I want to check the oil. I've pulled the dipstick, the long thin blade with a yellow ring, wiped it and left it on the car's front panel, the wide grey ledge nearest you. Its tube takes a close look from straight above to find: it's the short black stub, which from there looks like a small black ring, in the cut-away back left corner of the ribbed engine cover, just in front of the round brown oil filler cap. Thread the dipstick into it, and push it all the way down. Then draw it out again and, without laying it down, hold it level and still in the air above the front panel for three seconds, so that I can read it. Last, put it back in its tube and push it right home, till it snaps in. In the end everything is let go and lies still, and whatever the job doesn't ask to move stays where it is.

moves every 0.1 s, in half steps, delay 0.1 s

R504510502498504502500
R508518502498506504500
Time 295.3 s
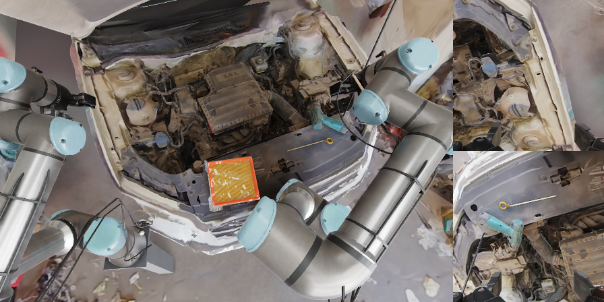C559 R599661399497587549400501493087 L377664390495588548400499491087

R518546509494516508495
R527572513491524514495
R543610520487538519489
R555642525483548525489
R567670529481558529486
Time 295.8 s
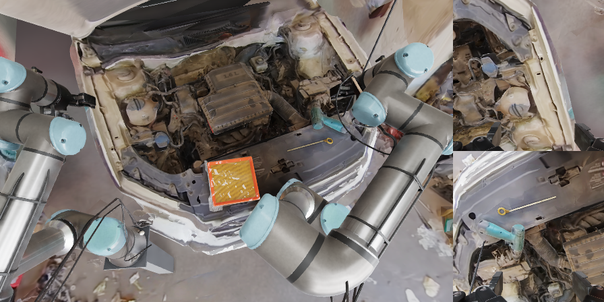C559 R602669400497589546400496503083 L377664390495588548400499491087

R573688532478564531488
R577698532476570531485
R579704532476572531487
R581706532474574531484
R581708532475574529487
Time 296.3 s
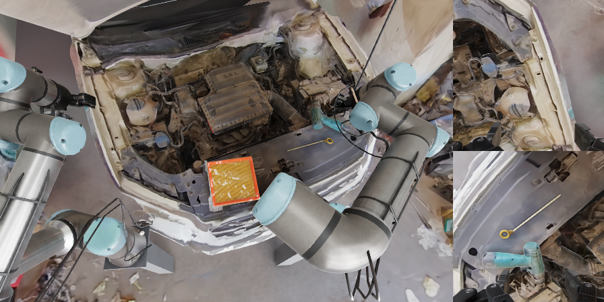C559 R613696405497593537408483536068 L377664390495588548400499491087

R581708532475576527484
R579708532475576525487
R569698531477568521487
R559688529479562519489
R543674526483550513493
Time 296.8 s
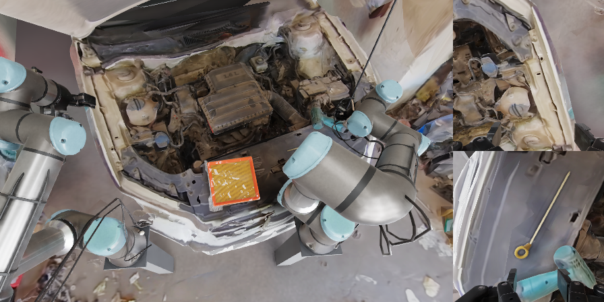C559 R625727410496597526432478570052 L377664390495588548400499491087

R529662525485540511495
R515648525490530508500
R505638524492522506500
R499612520494514504500
R495588514496510502500
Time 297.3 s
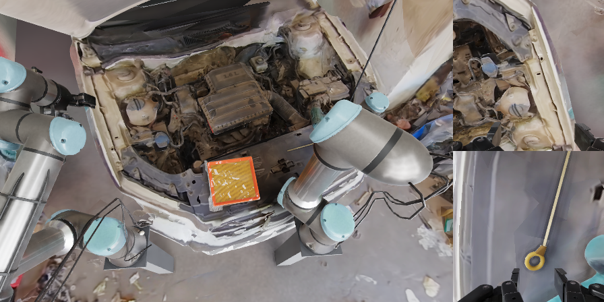C559 R630751414495598520449480584046 L377664390495588548400499491087

R496558510498506502500
R496536506
R498520502
R498510502
R498506500
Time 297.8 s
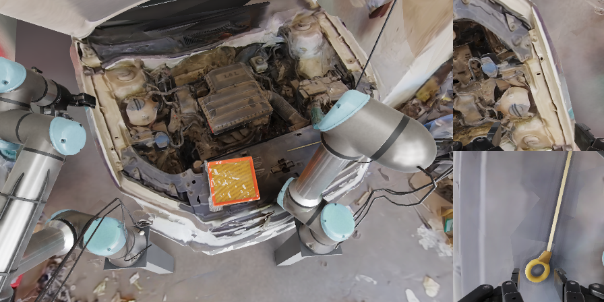C559 R630759416495598519452481586046 L377665390495588548400499491087

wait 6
R500500502
R500502502
R500504502
R500506504
R500506504
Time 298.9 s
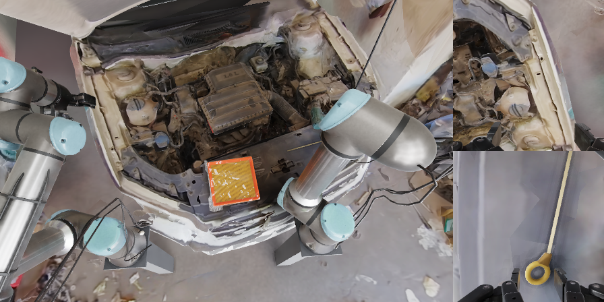C559 R629760416494598519452481586046 L377665390495588548400499491087

R500506504
R500506504
R500506504
R500506504
R500508502
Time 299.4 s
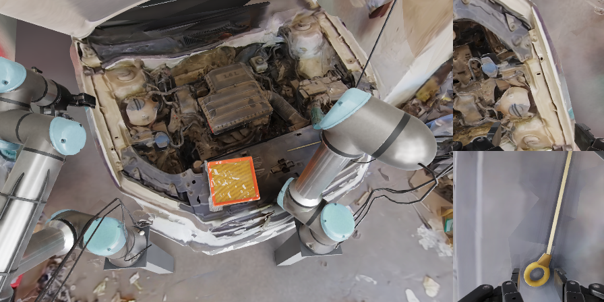C559 R629761416494598519452481586046 L377665390495588548400499491087

R500508502
R500508502
R500508502
R500508502
R500508502
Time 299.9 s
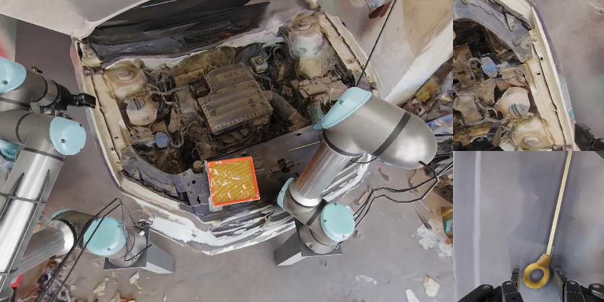C559 R629762417494598519452481586046 L377665390495588548400499491087

R500508502
R500508502
R500508502
R500506500
R500506500
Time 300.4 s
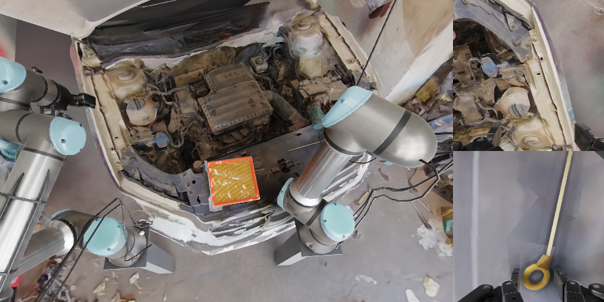C559 R629764417494598519452481586046 L377665390495588548400499491087

R500506500
R500506500
R500506500
R500506500
R500506500
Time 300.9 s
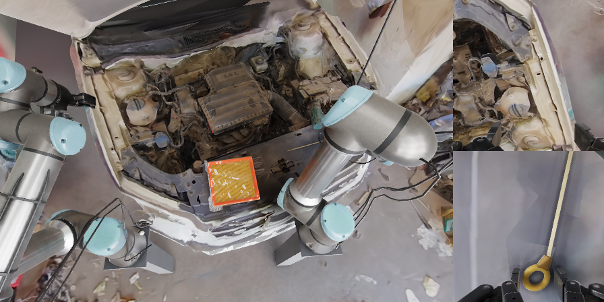C559 R629764417495598519452481586046 L377665390495588548400499491087

R500500500
hold
R500498500
hold
hold
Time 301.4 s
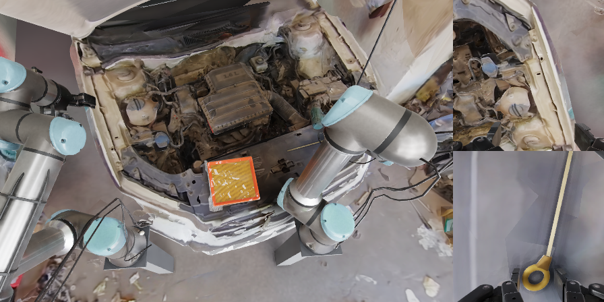C559 R629764418495598519452481586046 L377665390495588548400499491087

R502496500
R502496500500500500460
R502496500502500500460
R502498500502500500460
hold
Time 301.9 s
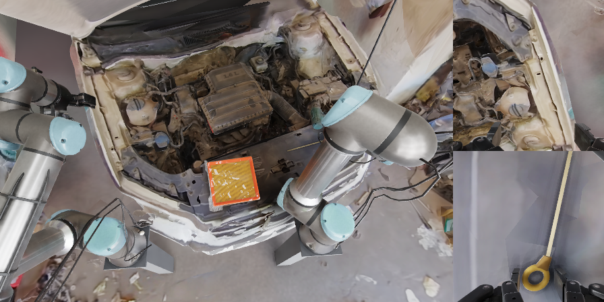C559 R629764417494598519452481586040 L377665390495588548400499491087

R500500500500500500464
R500500500500500500466
R498500500500500500466
R498500500500500500466
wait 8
R500500492500502500490
R499498486500506500490
R495498476498510500490
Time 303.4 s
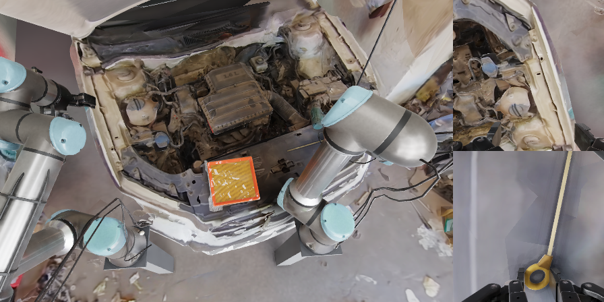C559 R628764417494598519452480586033 L377665390495588548400499491087

R494498468498514502490
R490500463498518502490
R490502459498518504490
R488506459498520504490
R488508459498520504490
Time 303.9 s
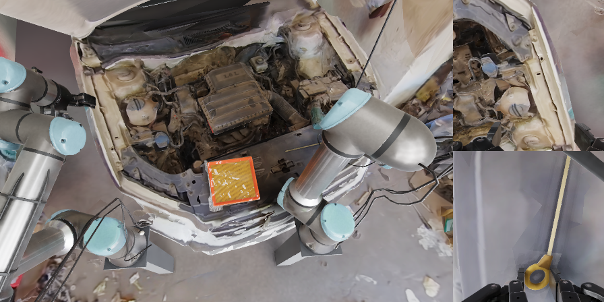C559 R627763413495598519458481589033 L377665390495588548400499491087

R488510461498518504490
R488512463498516504490
R500500500500500500490
hold
R502498506
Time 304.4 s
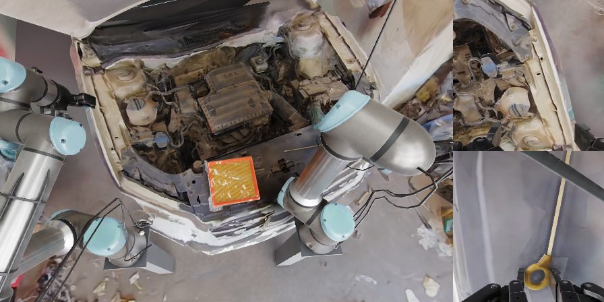C559 R627764410495598519464480591033 L377665390495588548400499491087

R502498506
R502498504
hold
hold
hold
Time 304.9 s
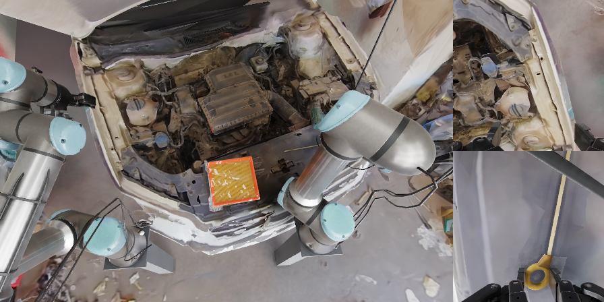C559 R627763411495598519463480591033 L377665390495588548400499491087

R500500498500500500514
R500500496500502500513
R498498494500504500513
R498498492500504500513
R498498492500504500513
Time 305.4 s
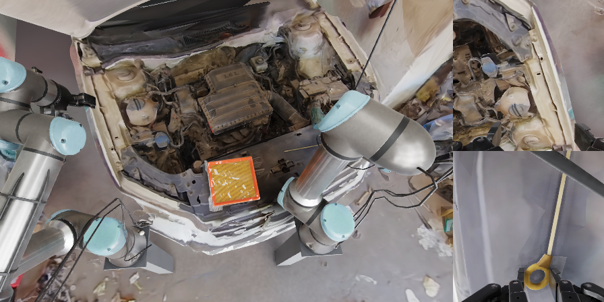C559 R627763410495598519463480591046 L377665390495588548400499491087

R498498492
R498500492500504500500
R498500490
R498500490500506500500
R498498490
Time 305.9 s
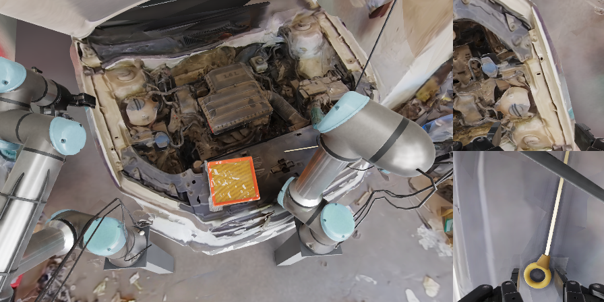C559 R627763409496598519465481591046 L377665390495588548400499491087

R498498490
R498498490500506500500
R498500490
R498500490
R498500492500506500500
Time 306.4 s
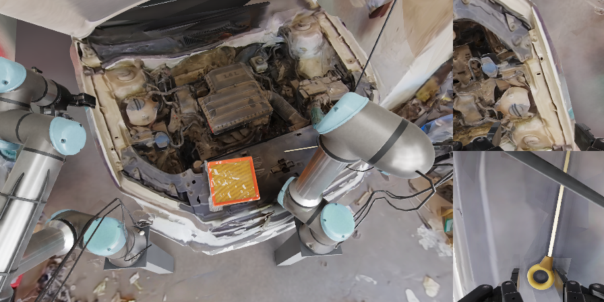C559 R626763408496598519467481592046 L377665390495588548400499491087

R498500492
R500500492
R500500492
R500500490500504500500
R498500490
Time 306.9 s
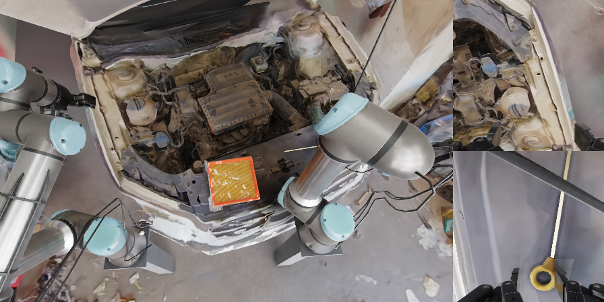C559 R626763407496598519468481593046 L377665390495588548400499491087

R498500490500506500500
R498500490
R498502494500506500460
R500502496500504500460
R500504498500502500460
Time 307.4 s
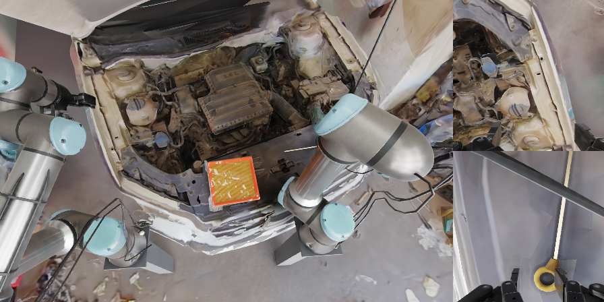C559 R626763406497598519470481593046 L377665390495588548400499491087

R500506498
R500506498500500500464
R500508498500500500479
R500506498500500500493
R498506498500500500493
